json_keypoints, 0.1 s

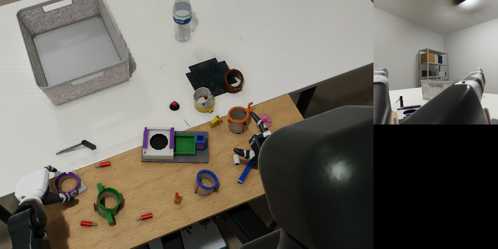R 403 -147 155, 64 59 48, 68 -73 -1, 103, tips -15 4 213, -8 124 209, -21 60 145, -42 70 137, -64 81 133. L 486 363 49, 17 -60 -78, 97 25 2, 88, tips 20 57 186, 13 164 181, 26 99 132, 45 106 120, 66 117 112. Camera -4 184 1107, 44 -18 -88, -38 -93 0
{"right": {"points": [326.2, -218.0, 97.4, 361.4, -101.7, 155.9, 445.4, -191.6, 154.7], "thumb": [-15.0, 3.9, 212.8], "index": [-7.6, 124.3, 209.3], "middle": [-21.0, 59.8, 145.1], "ring": [-41.8, 69.9, 136.5], "little": [-63.9, 80.8, 133.4]}, "left": {"points": [465.1, 434.8, 142.6, 538.1, 376.3, 50.1, 433.4, 349.4, 47.7], "thumb": [19.9, 57.3, 185.9], "index": [13.2, 164.2, 181.2], "middle": [26.1, 98.6, 132.1], "ring": [45.3, 106.1, 119.6], "little": [66.2, 116.6, 111.9]}}

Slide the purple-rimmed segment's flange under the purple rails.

{"left": {"points": [466.1, 432.9, 137.2, 538.5, 374.5, 44.5, 435.2, 347.7, 42.0], "thumb": [19.9, 57.2, 185.9]}}
